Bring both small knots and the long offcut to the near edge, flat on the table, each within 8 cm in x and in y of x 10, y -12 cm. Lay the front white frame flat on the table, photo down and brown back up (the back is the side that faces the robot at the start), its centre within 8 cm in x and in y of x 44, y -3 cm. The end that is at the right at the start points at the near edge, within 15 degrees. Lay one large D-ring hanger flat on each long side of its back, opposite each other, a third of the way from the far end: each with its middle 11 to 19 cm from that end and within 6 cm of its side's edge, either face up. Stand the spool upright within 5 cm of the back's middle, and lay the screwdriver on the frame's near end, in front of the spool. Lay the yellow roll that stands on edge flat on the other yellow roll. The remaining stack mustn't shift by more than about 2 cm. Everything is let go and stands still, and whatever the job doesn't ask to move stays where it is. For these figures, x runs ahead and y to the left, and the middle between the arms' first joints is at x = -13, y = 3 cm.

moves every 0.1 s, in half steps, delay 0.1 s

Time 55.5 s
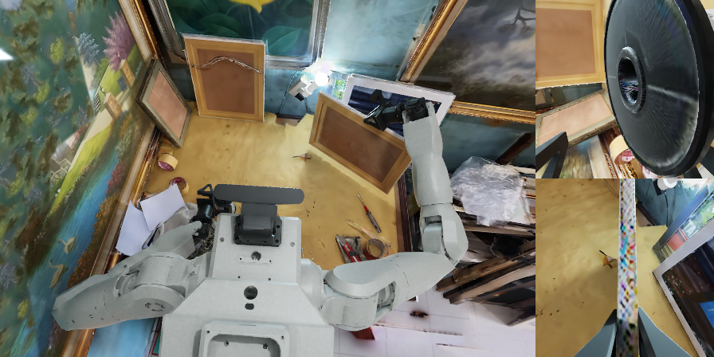C561 R596735446449574544566502575015e632730321 L438795395505537593498593463089e359754272

R419470484506512506490
R415470486506512506490
R422460481505516503490e570376472
R440436487509526501490e562372482
R441426497512534500490e549380492
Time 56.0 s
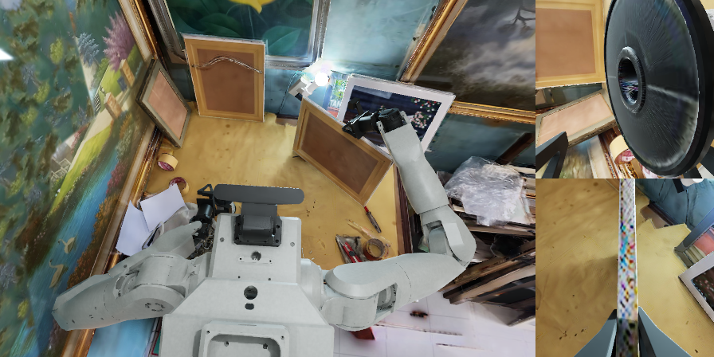C561 R575740441451574546574507567015e636725317 L438795395505537593498593463089e359754272

R428434492508536502490e533404503
R410448483504536505490e515438514
R392456477502534508490e500468523
R387458479502534508490e488486535
R388458481504534509490e480496544
